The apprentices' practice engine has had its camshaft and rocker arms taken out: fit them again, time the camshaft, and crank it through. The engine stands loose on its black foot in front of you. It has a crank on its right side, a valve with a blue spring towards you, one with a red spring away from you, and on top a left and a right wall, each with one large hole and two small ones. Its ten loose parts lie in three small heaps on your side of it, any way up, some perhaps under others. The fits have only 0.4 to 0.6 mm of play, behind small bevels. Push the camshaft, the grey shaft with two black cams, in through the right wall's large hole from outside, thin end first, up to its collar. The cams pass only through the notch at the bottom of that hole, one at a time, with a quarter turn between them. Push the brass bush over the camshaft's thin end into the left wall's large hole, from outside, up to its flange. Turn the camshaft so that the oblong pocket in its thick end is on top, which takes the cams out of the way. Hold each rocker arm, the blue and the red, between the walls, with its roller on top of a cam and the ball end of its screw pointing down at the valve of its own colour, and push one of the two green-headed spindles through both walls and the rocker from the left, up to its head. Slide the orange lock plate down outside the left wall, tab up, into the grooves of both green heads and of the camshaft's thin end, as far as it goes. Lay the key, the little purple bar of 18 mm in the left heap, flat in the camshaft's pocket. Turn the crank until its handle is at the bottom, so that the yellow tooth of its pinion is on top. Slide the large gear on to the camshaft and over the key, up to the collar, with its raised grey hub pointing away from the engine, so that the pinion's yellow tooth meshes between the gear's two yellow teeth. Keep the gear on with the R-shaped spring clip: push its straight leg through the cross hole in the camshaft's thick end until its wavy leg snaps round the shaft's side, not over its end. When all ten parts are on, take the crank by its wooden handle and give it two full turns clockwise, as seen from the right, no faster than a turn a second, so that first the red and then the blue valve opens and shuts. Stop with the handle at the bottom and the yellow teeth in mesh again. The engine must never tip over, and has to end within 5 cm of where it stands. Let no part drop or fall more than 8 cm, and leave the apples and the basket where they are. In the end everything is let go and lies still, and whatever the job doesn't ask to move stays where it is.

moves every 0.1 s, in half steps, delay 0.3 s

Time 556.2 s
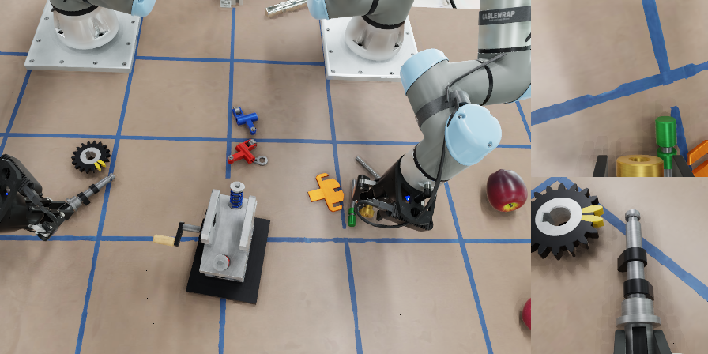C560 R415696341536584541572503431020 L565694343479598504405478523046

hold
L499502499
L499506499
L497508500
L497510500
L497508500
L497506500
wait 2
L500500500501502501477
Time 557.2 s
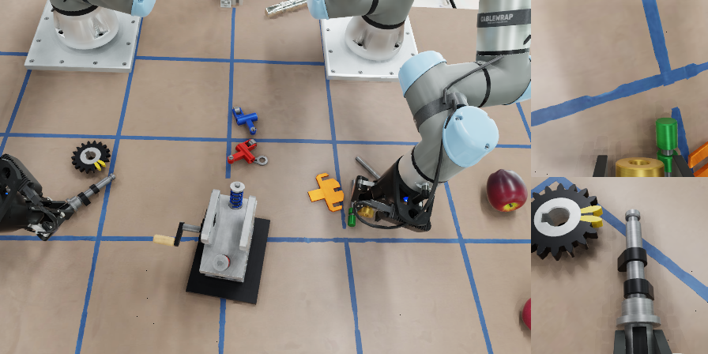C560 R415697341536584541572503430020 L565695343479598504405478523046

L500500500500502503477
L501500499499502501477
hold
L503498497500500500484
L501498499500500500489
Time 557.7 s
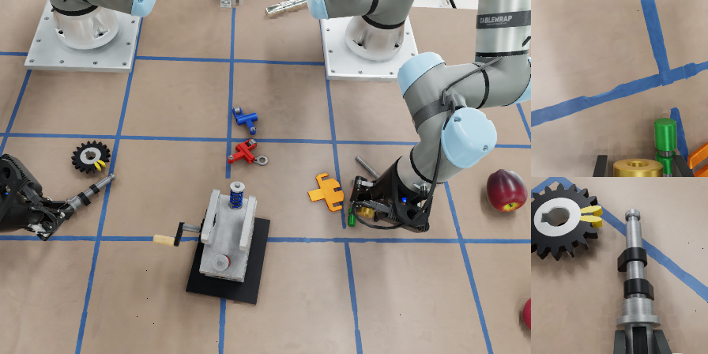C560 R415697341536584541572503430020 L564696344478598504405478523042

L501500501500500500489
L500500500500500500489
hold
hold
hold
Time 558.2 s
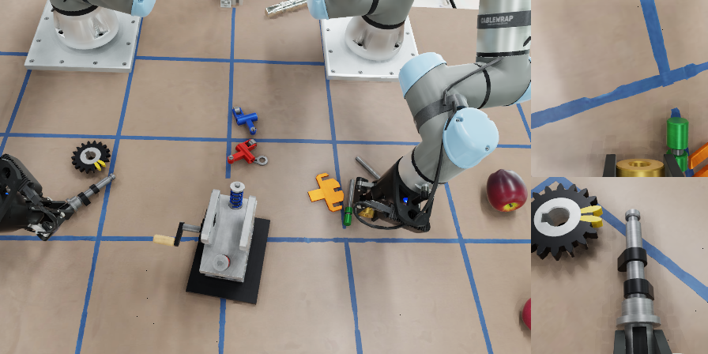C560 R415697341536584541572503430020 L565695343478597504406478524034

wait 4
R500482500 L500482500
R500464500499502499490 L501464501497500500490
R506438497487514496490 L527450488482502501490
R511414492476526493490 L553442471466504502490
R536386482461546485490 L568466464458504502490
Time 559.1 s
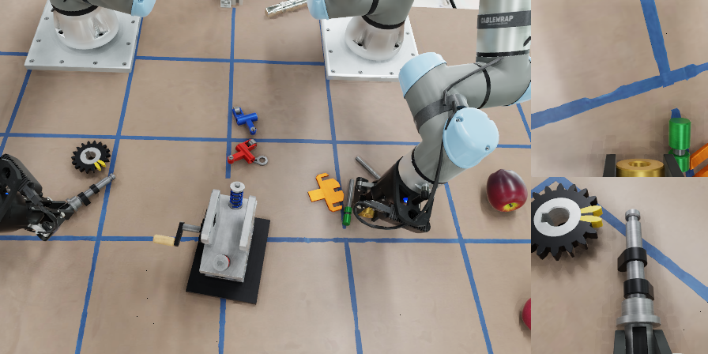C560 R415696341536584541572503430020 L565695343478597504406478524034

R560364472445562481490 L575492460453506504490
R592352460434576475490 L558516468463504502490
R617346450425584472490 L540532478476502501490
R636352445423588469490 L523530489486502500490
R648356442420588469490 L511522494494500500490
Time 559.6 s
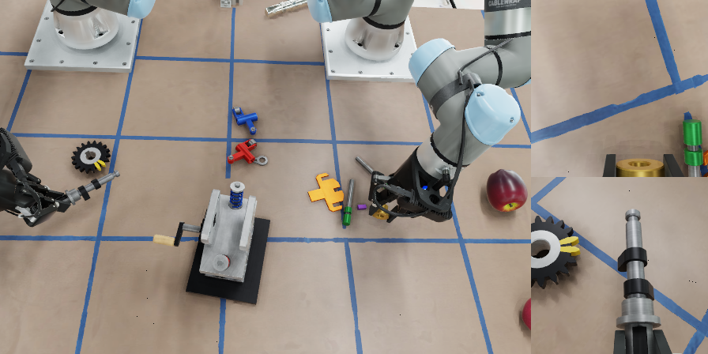C560 R419683339546586521559489420020 L571690340476597489406480529034

R652378447424582468490 L507514499
R652396452428576469490 L503506500
R638432463438564474490 L503504500
R626462472447556477490
R605486481462540481490
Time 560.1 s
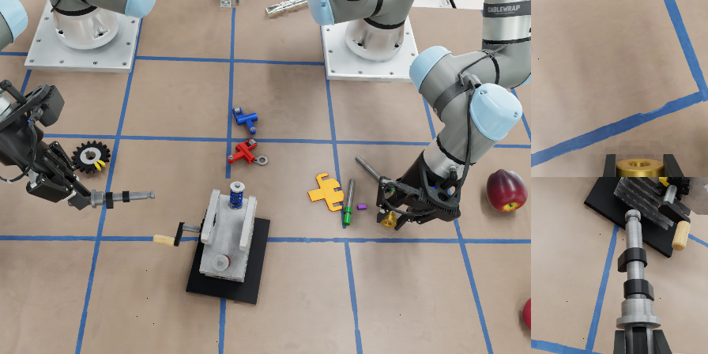C560 R438664330554577466517450415020 L575693338476595481406483531034

R586502488473528487490
R559506495485516490490
R535506499492508494490
R518504499496504496490
R508502500
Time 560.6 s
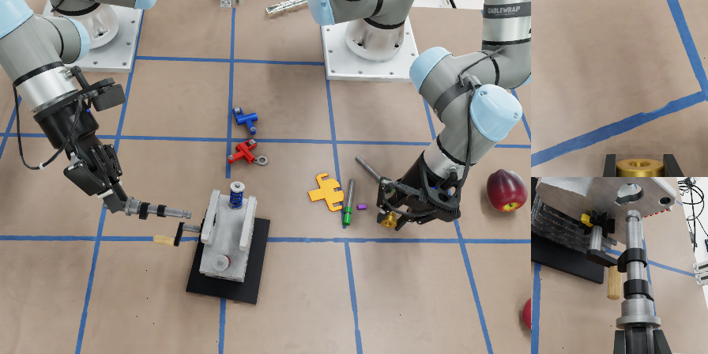C560 R454659326548561437492431428020 L575694338476595481406483531034

R504502499
hold
hold
hold
hold
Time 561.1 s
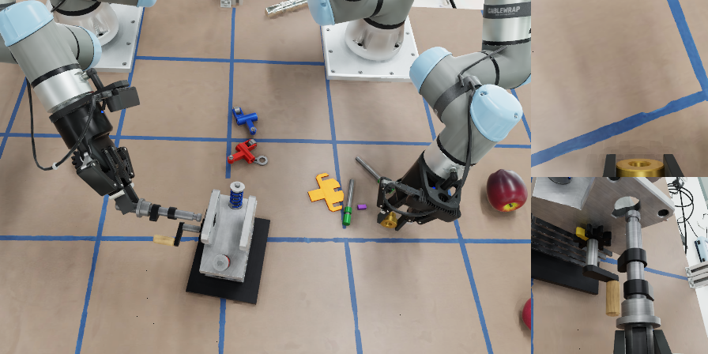C560 R457659326548558434489430430020 L575694338476595481406483531034

hold
L500502500
hold
L500506500
L500506500
L500508500
L499508501
L499510501
L499510501
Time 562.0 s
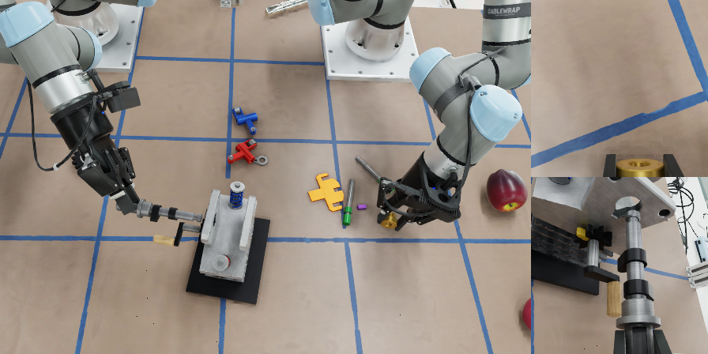C560 R457660326548558434488430430020 L575694337476595481406483531034

L499510501
L499510501
L499508501
L499506501
hold
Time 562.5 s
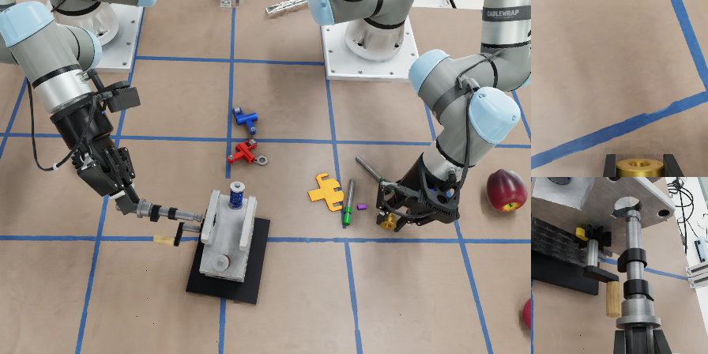C560 R457659325548558434488430430020 L575695337476595481406483531034

hold
hold
hold
L500502503500500500514
L500502503500502500509
L500500503500500500509
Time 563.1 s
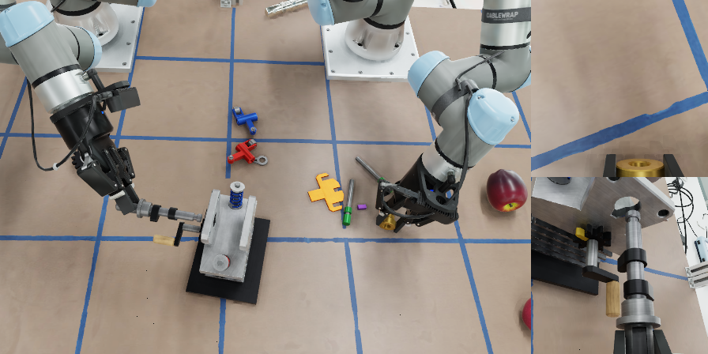C560 R457659325548558434488430430020 L575696337476595481406483531034

L500500503500500500509
L500498503500500500508
L501494501
L504484501
L507476504
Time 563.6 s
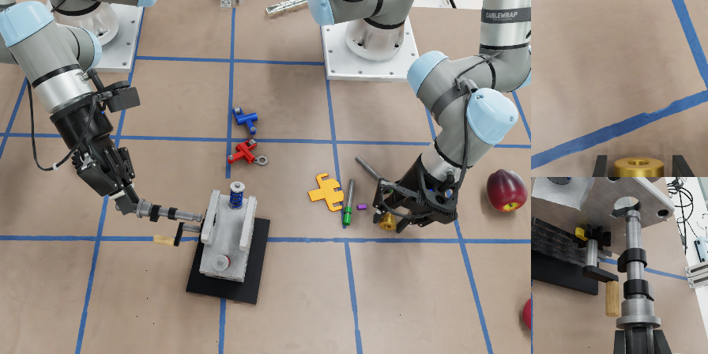C560 R457659325548558434488429430020 L575696338476595481407483531044

L508468506
L511464506
L511458506499504501500
L513454507500508503500
L510458504499530507500
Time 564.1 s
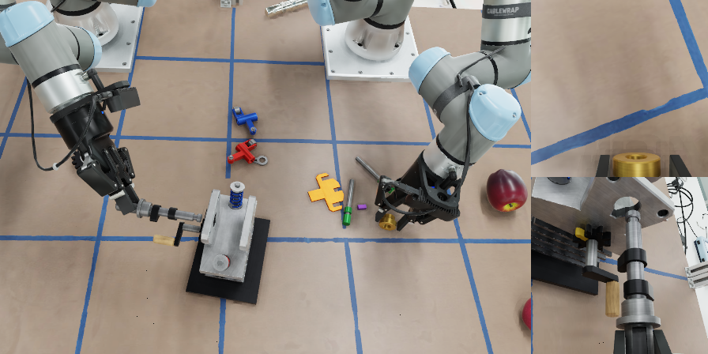C560 R457659325548558434488429430020 L576694338476595481407483531042

L507464501498550510500
L503470497497582517500
L499472493496608521500
L494476489495630527500
L492480483495644530500
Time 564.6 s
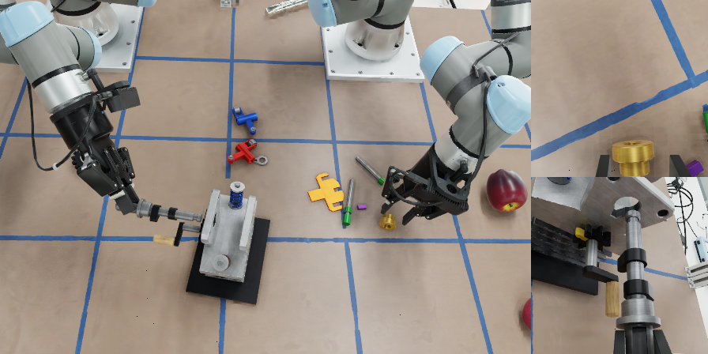C560 R457659325548558434488429430020 L577688339472595484411481541042

L490484482494652531500
L489486480495656532500
L488488479495660532500
L489490480495660532500
L490492479497662534500
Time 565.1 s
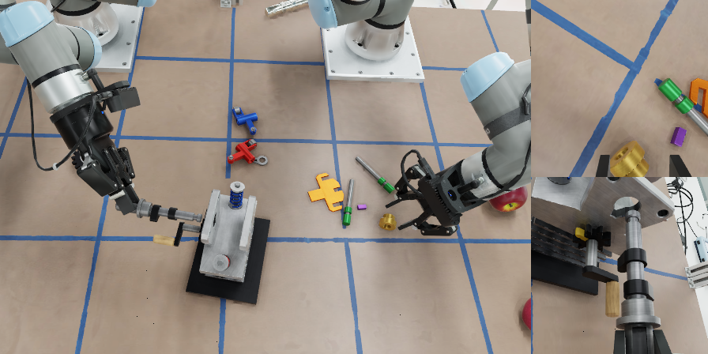C560 R457659325548558434488429430020 L576685338457590507459473587042

L490494479497662534500
L492494477497662534500
L490496476497662534500
L492498474497662534500
L492500474498662533500
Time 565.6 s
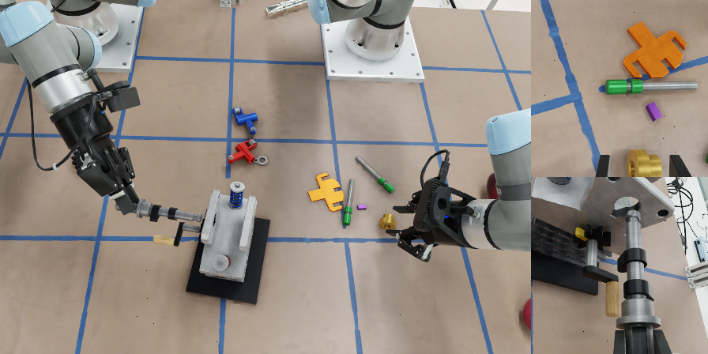C560 R457659325548558434488429430020 L574684335463583541542475587042

L493504476497656531500
L495508477498650530500
L496510484498630524500
L499512490498612521500
L503518500500578514500
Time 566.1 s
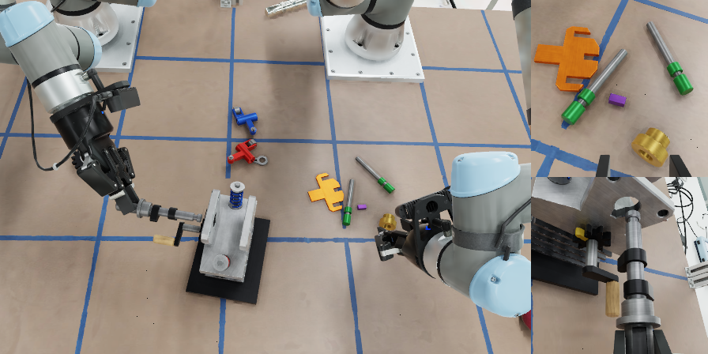C560 R457659325548558434488430430020 L573685331493581559596489526042

L506526511500552508500
L506518511500528506500
L503512509500514503500
L503506506499506501500
hold
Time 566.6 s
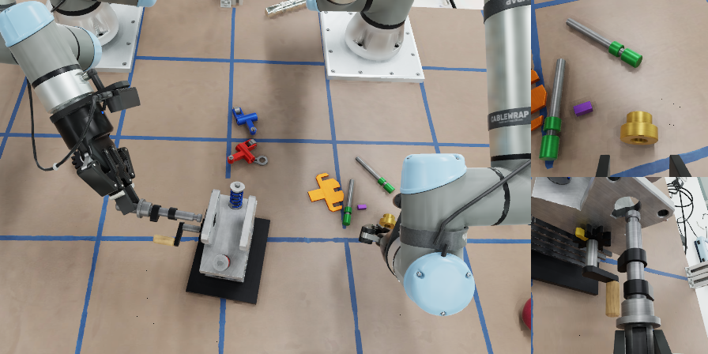C560 R457659325548558434488430430020 L573688330516581556596499474042

hold
hold
hold
hold
hold
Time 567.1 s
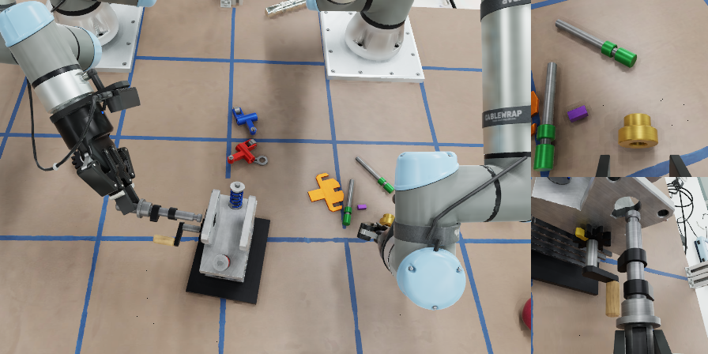C560 R457659325548558434488430430020 L574689331518582555595500470042

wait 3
L503512509
L508522517
L511536526
L512546533
L511544528
L508538526
L505526517
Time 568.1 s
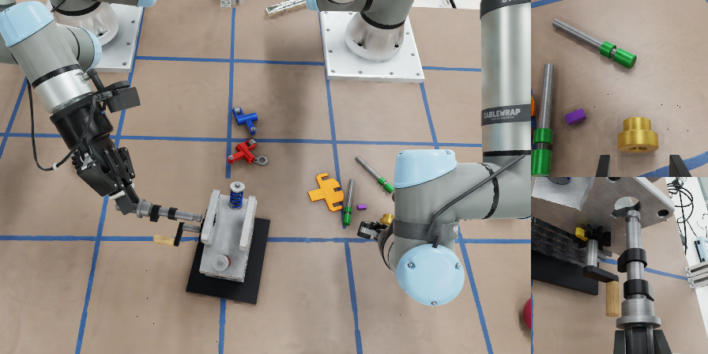C560 R457659325548558434488430430020 L574691333518582554595500469042

L504516510
L503508506
L503504503
L501502501499500501480
L500500500499502501480
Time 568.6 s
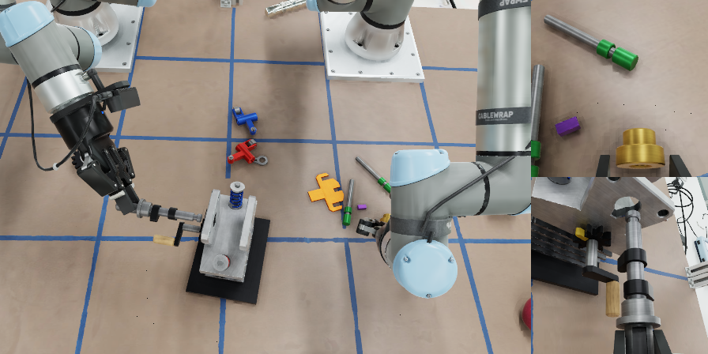C560 R457659325548558434488430430020 L575696336518582554595500469042

L500500500499502501480
hold
L499498499500500500487
L499498499500500500489
L499498499500500500489
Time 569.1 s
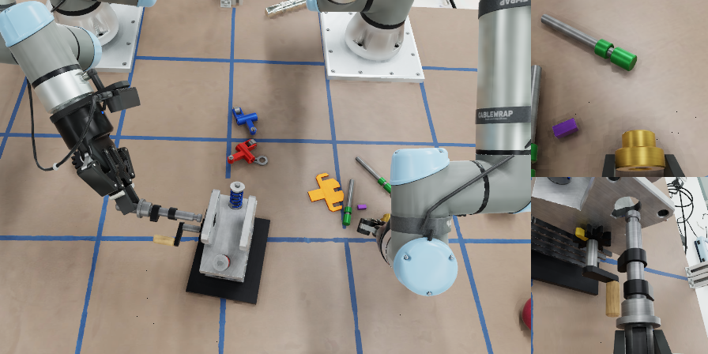C560 R457659325548558434488430430020 L576696337518582554595500469034

L499482499500498500489
L499466499
L487446496500480500490
L477432491500462500490
L449416480500434500490
L424406468501410499490
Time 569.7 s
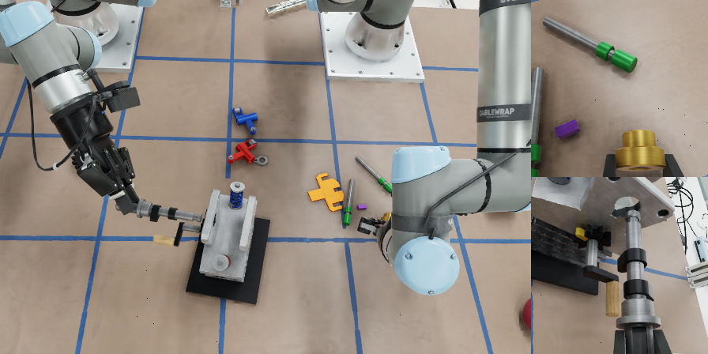C560 R457659325548558434488430430020 L575695337517582554595500469034

L393396454503386500490
L372390443503370500490
L355388435503360500490
L344388429501354501490
L338394426501352501490
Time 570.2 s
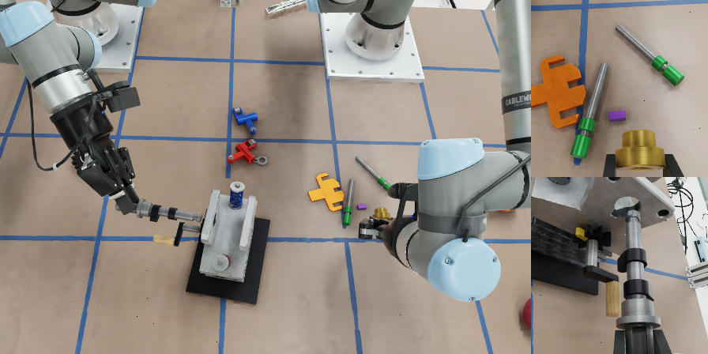C560 R457659325548558434488430430020 L567682333497582557600500505034

L333398426501350501490
L338414435503360503490
L345428442503370503490
L366452460503394503490
L386474475501414504490
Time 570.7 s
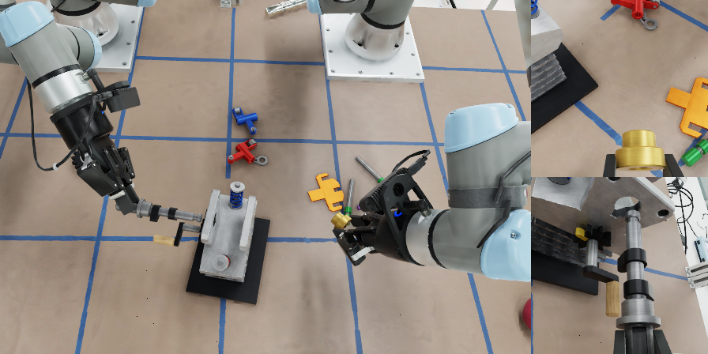C560 R457659325548558434488430430020 L543667323459583538569500573034

L411494489501442504490
L431506498500464503490
L455508502501480501490
L472508503501490501490
L484506501
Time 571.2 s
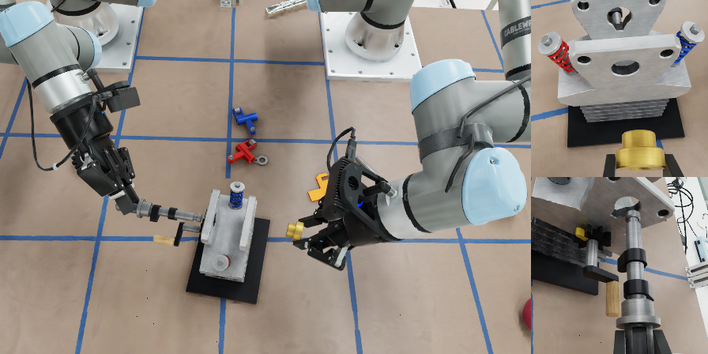C560 R457659325548558434488430430020 L524660316444582513522500598034

L493504501
L496502501
hold
hold
hold
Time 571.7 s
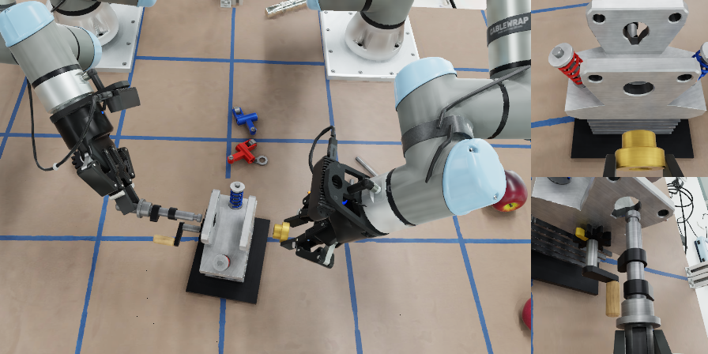C560 R457659325548558434488430430020 L520661317443582509516500599034

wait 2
R507500504
R514500506497500500490
R527500505
R540500500
R551502498
R559502492
R558502491
R554502489
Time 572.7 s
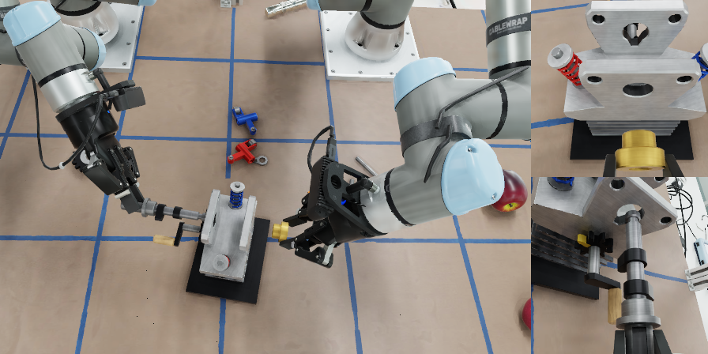C560 R460660326548557433488429431020 L519661317443581509516500599034

R540500492
R526500495
R514498497
R507498499
R504498499
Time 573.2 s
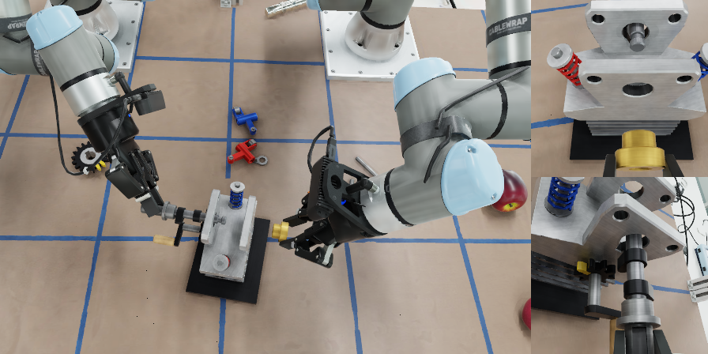C560 R468660325548557433488429431020 L519661317443581509516500599034

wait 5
R504502499
R506502497
R511502497
R514500497
R523500497
R530500496
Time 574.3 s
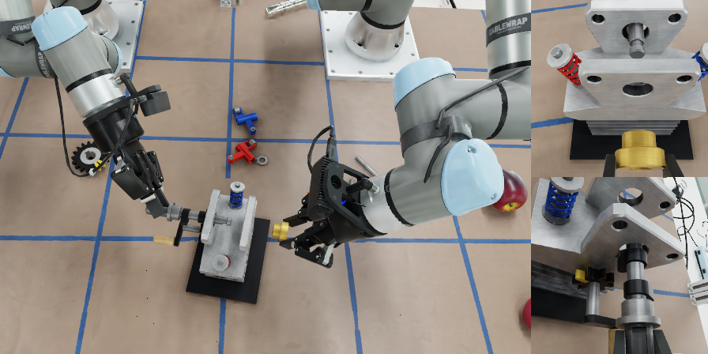C560 R469660324548557433488429431020 L519661317443581509516500599034

R534500495
R534500495
R528500495
R521500496
R514502497507502499490
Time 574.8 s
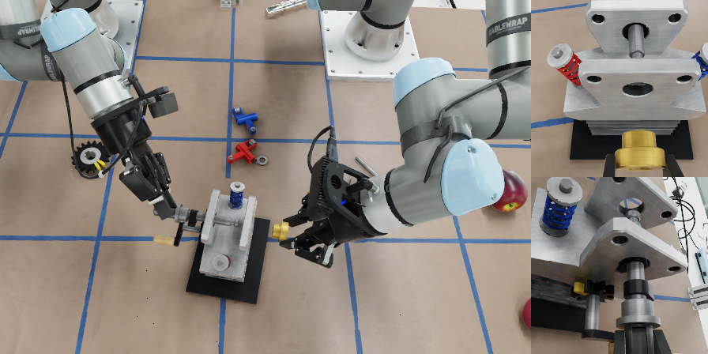C560 R473660324548557433488429431020 L519661317443581509516500599034

R508502500513502499490
R504502501531502495490
R503500503547500493490
R501500504565500489490
R499500504582500487490
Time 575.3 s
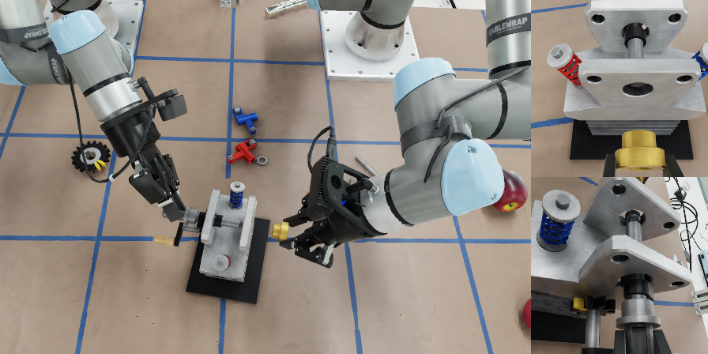C560 R476660323548559434488430429020 L519661317443581509516500599034

R499498507596500484490
R497496508608500481490
R498494510615500480490
R500490511620502480490
R498492513620502480490
